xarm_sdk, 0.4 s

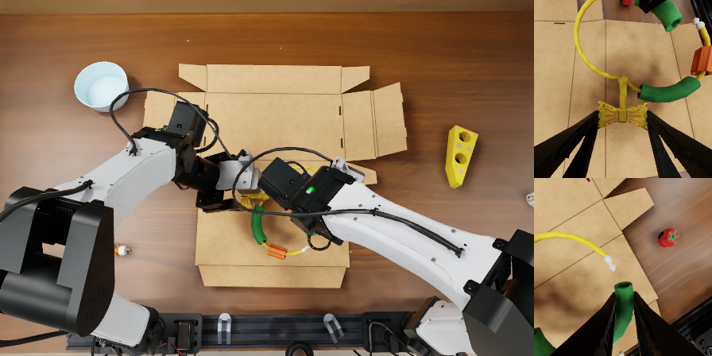R 211 -91 81, 17 -26 -95, -54 -83 13, 22. L 263 78 65, -10 -61 -79, -100 8 6, 61. Camera 65 30 788, 30 0 -95, -1 -100 0
right.set_servo_cartesian([211.3, -91.3, 81.4, 172.2, -16.1, -30.8])
right.set_gripper_position(201)
left.set_servo_cartesian([262.9, 78.2, 64.8, 175.4, -37.6, -91.6])
left.set_gripper_position(554)

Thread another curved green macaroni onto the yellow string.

right.set_servo_cartesian([214.4, -94.1, 81.8, 171.2, -17.3, -29.4])
right.set_gripper_position(98)
left.set_servo_cartesian([263.0, 78.2, 64.9, 175.5, -37.6, -91.6])
left.set_gripper_position(457)
